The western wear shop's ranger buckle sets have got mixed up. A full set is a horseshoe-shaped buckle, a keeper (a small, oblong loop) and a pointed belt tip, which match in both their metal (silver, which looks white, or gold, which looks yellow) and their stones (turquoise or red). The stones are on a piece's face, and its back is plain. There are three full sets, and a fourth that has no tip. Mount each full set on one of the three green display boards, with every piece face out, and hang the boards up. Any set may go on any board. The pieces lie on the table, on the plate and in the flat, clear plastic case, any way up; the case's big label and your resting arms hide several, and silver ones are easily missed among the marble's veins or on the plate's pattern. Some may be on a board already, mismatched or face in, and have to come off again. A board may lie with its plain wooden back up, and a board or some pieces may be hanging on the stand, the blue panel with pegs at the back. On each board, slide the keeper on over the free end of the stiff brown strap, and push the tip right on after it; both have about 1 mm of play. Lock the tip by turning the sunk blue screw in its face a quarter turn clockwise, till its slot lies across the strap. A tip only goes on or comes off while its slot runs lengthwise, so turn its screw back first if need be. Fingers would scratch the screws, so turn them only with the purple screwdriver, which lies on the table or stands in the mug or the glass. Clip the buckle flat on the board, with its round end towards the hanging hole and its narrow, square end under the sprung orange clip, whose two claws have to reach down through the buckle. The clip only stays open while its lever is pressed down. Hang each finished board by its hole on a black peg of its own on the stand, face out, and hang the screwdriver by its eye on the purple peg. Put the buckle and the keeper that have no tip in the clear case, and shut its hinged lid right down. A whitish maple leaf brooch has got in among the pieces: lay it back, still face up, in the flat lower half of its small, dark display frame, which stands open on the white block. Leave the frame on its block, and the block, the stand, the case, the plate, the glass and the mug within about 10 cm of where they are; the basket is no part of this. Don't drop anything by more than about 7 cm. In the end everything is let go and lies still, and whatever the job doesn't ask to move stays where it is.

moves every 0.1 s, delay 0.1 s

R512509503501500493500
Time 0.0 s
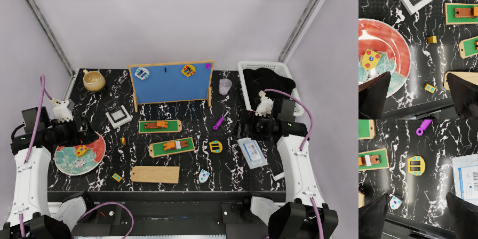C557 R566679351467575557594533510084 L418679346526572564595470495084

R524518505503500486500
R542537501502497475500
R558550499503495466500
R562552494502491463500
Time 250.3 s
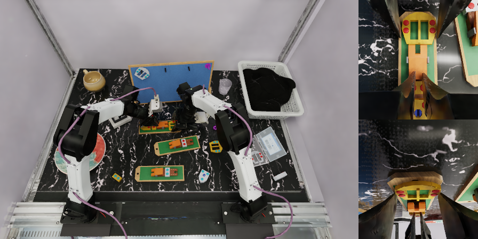C557 R500720381476597497508499400060 L482713381581559505506500400007

L491526490494498506500
L491526490494498506500
L490527490494498506500
L491527490494498506500
R500500500 L491527490494498506500
R499500500 L490527490494498506500
R498500500 L490527490494498506500
R497500500 L491526490494498506500
R495500500 L490526490494498506500
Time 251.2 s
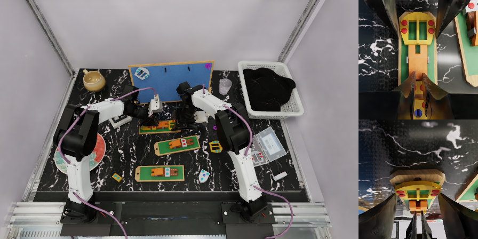C557 R500719381476597498508500400060 L482713381581559505506500400007

R495501499 L490527490494498506500
R494501499 L491527490494498506500
R494501499 L491527490494498506500
R494501499 L491526490494498506500
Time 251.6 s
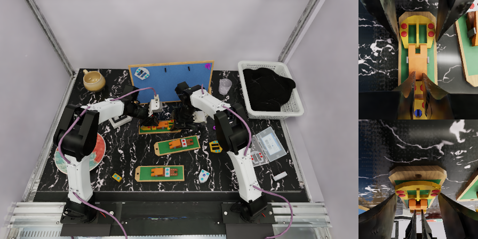C557 R498719381475597499508501400060 L482713381581559505506500400007

R494501499 L490527490494498506500
R495501498 L490527490494498506500
R496501498 L490527490494498506500
R499502498 L491527490494498506500
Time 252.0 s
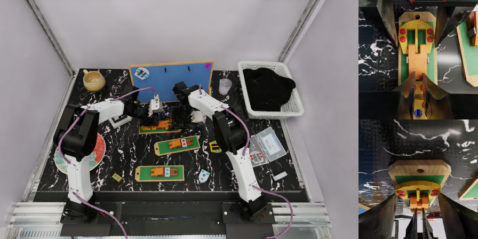C557 R496719382475597499508501400060 L482713381581559505506500400007

R501502498 L491526490494498506500
R501502498 L491527490494498506500
R501501498 L490527490494498506500
R501501498 L490527490494498506500
R501501498 L491527490494498506500
R501501498 L491527490494498506500
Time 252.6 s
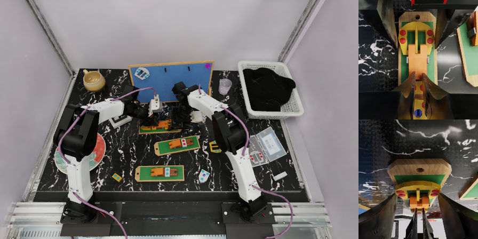C557 R496719382475597499508501400060 L482713381581559505506500400007

L490527490494498506500
L490527490494498506500
L490527490494498506500
R501500499 L491527490494498506500
R501500498 L491527490494498506500
L491526490494498506500
R501501498 L490527490494498506500
R501501498 L490527490494498506500
R501500498 L491527490494498506500
R501501498 L491527490494498506500
R501501498 L490527490494498506500
R501501498 L491526490494498506500
R501500498 L490527490494498506500
L490526490494498506500
L491526490494498506500
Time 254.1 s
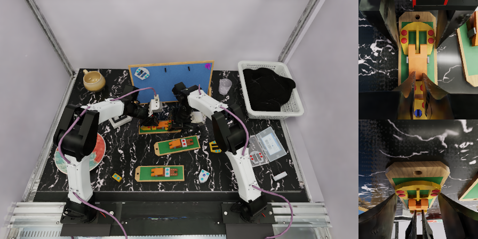C557 R496720381476597498508500400059 L482713381581559505506500400007

L490527490494498506500
L490527490494498506500
L490527490494498506500
L491527490494498506500
L491527490494498506500
L490526490494498506500
L490527490494498506500
L491526490494498506500
L491526490494498506500
L490527490494498506500
L492524490494498505500
L493521491495498504500
L496514492496499503500
L499508494498500502500
L501502495499500501500
L503496497500500500500
L503489497
L504482498500501499500
L504477500501500499500
L504474501502500499500
L503479500
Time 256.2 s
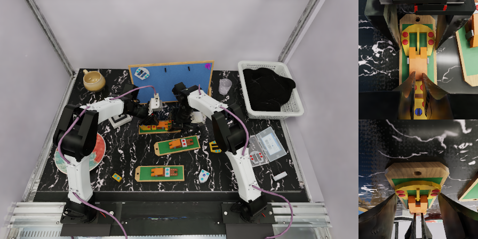C557 R496720381476597498508500400059 L483711381581559505506499400007

L502483499
L503484500
L503484500
L503484500
L503484500
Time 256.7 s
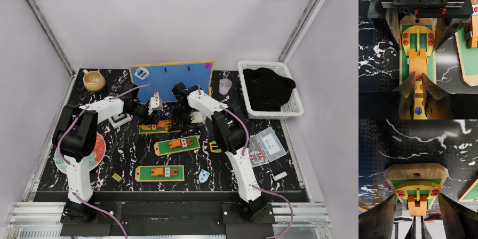C557 R496720381476597498508500400059 L483710381581559505506499400007

L503485501503500499500
L503486503503500498500
L503490503503501498500
L502496502
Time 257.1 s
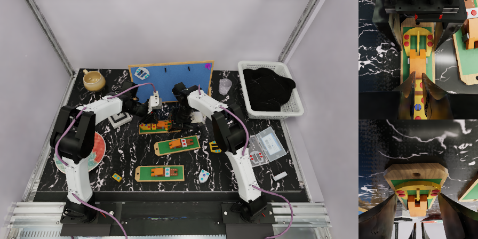C557 R496720381476597498508500400059 L483707381581559506507501400007

hold
L501501499
L501502499
L501502499
L501501499
L501501499
L501501499
L501501499
L501501499
hold
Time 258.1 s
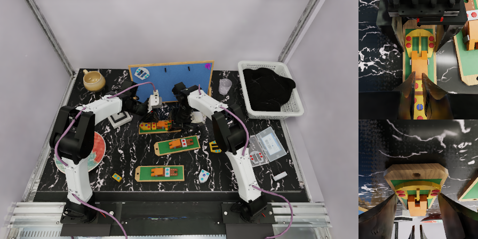C557 R496720381476597498508500400059 L483706382581558506507502400007

L501502499
L501502499
L500502500
L500502500
L500502500
R500500500500500501520 L500502500
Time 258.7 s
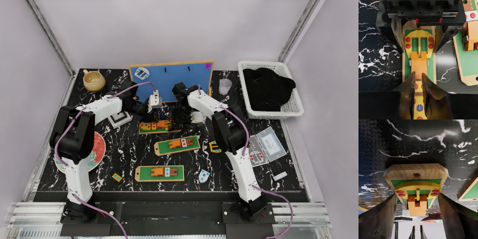C557 R496720381476597498508500400059 L483705382581558506506502400007

R500500500500500501520 L500502500
R501501500500500500517 L500502500
R502505499 L500502499
R503509499 L500502499
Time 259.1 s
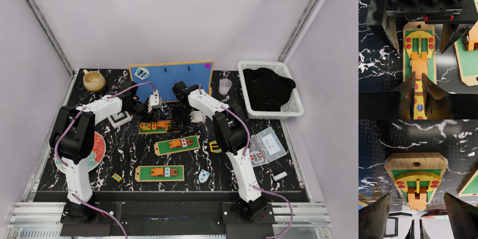C557 R495718381474596499508501400078 L483705382582558506506502400007

R503509499 L500502499
R503509499 L500502499
R503508500 L500502499
R502507501 L500502499
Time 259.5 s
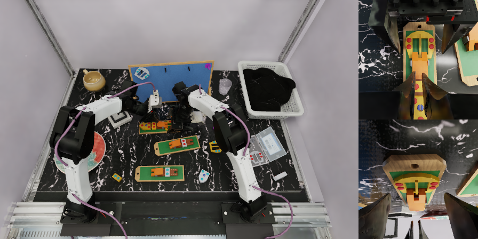C557 R495718380474597498508500400078 L483705382582557506506502400007

R502506501 L500502499
R501505501 L500502499
R501505501 L500502499
R501505501 L499502499
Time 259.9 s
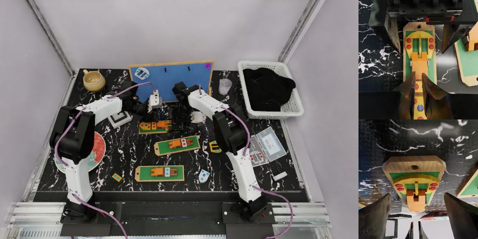C557 R496718380474597498508500400078 L483705382582557506506502400007

R500504500 L499502499
R500504500 L499502499
R500504500 L499502499
R500504500
hold
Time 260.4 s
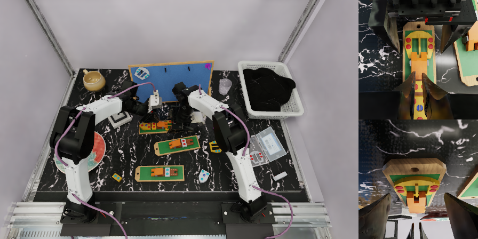C557 R496719380475597498508500400078 L483706382582558506506502400007

hold
R499498501
R499498501
R499498501
hold
R500498501
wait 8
R502492497499500499500
R504486494498500499500
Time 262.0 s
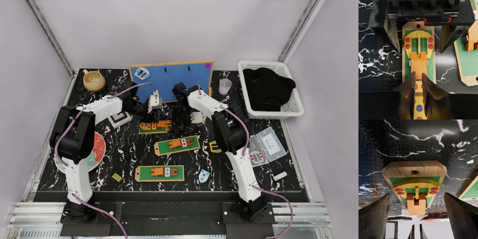C557 R496720381475597498508500400078 L483706381581558506506502400007

R507471495499498499500
R510458496501497499500
R520442496511486501500 L499502499499499502500
R530430495519477502500 L497504498498499503500
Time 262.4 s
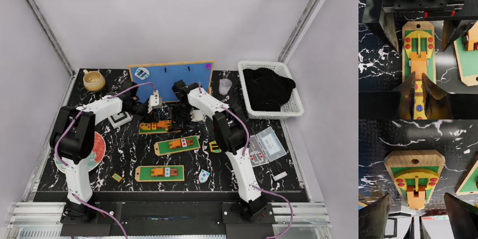C557 R496715381476597497510500401078 L483706381581558506506502400007

R547426488527467501500 L495508497494497510540
R557430482532460498500 L492511497491496517540
R563446473534455493500 L492509499489495529540
R562458471535452490500 L492503501489495538538
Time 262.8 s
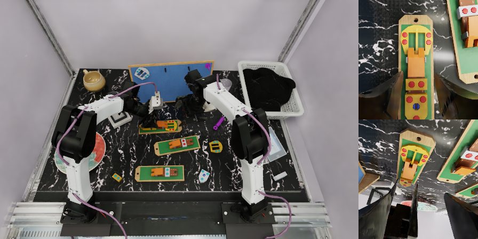C557 R509695377473595512536522409078 L482709381577564504507497400048

R561470469535452486500 L490497498491497546534
R560476469535452484500 L483496492492497552519
R550485474529460485500 L478499486494499553500
R539490479524467487500 L475500483496500553500
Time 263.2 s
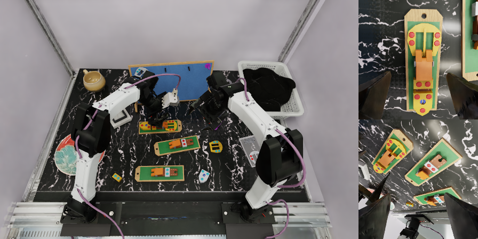C557 R527684366474592528571538442078 L486707384550586501508496400084

R522496491516478491500 L481500486499500541500
R512502497510486494500 L488497491501500529500
R506502503506492497500 L486494494501499519500
R504502504505496498500 L486490498502498512500
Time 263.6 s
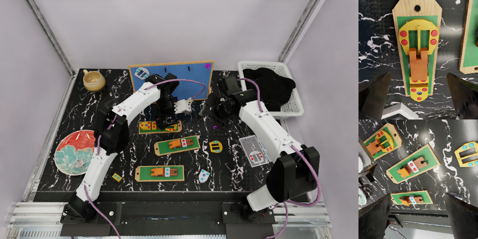C557 R534682362474590535585539464078 L488709381520598499504498400084

R504501503504498499500 L485490500502498508500
R503501503503499500500 L487491500502498506500
R503500503 L489491501502498505500
R502498502 L490491500501498505500
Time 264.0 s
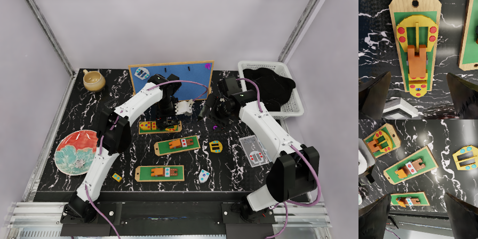C557 R535683362474590536586538467078 L487709381515599499505499400084

R500497501 L492491500501498504500
R499497500 L495491501
L498494502
L499497502
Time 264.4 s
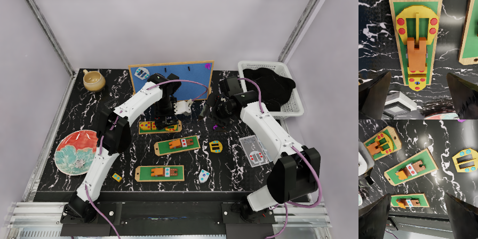C557 R535683363474589538586539468078 L484708381510599500506499400084

L500497502
L501498502
hold
hold
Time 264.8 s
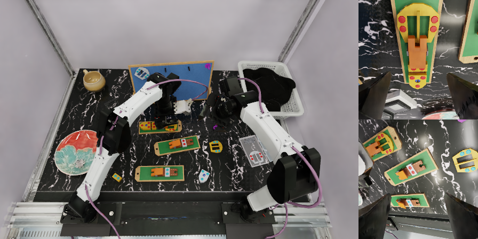C557 R535682363474589538586539468078 L484707381510599500506500400084

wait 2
L504509504501500498500
L507517507503501497500
L508527507502501497500
L507535504
L506530502501501499500
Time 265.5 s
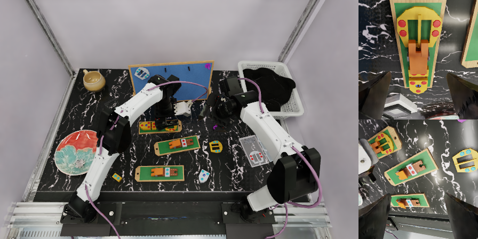C557 R535682363474589538586539468078 L484711381510599501506500400084

L504529499499501499500
L504520499
L503515498
L503513498
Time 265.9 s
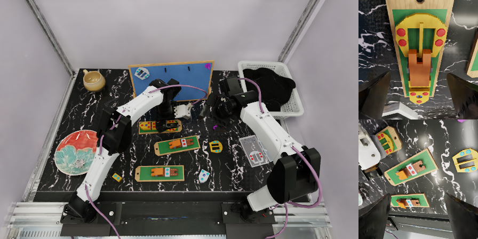C557 R535682363474589538586539468078 L485716382510599501506500400084

L503512497
L503511497
L503511497
L502510497
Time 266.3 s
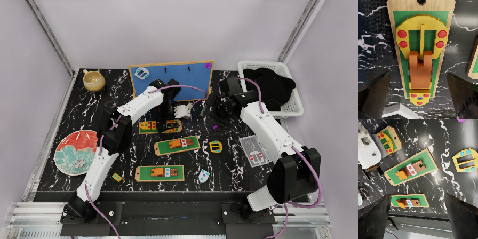C557 R535682363474589538586539468078 L485716382511599501506501400084

L502508497
L502506497
L502503498
L502501499
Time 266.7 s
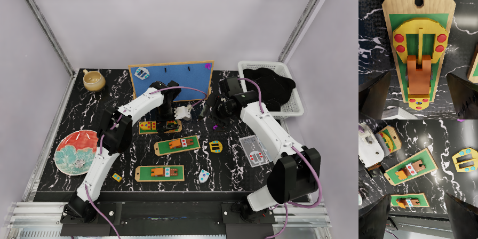C557 R535683362474589537586539468078 L485719381511599500506499400084

hold
hold
hold
L500498500
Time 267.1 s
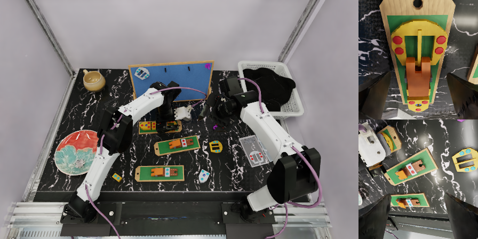C557 R535682363474589538586539468078 L485719381511599500506499400084

L500498500
L500498501
L500498501
L500498501
L500498500
L500498500
L500498500
L500498501
L500498500
hold
L501499501
L501500502501500500500
L501501502
L501503502
L500504501
L500505501
L499505500
L499505499
L499504499
L499503500
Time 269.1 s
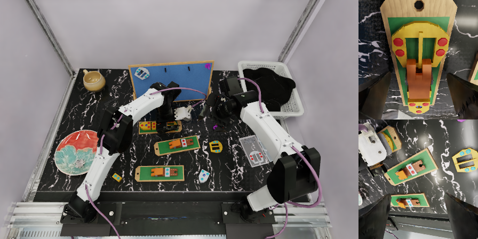C557 R535682363474589538586539468078 L485720381511599500506499400084

L499502500
L498502500
hold
hold
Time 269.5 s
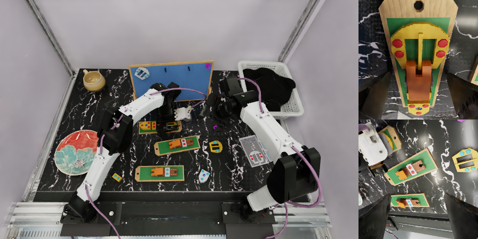C557 R535682363474589538586539468078 L485721381511599500506499400084

hold
hold
L500499501501499501472
L500499501501499501472
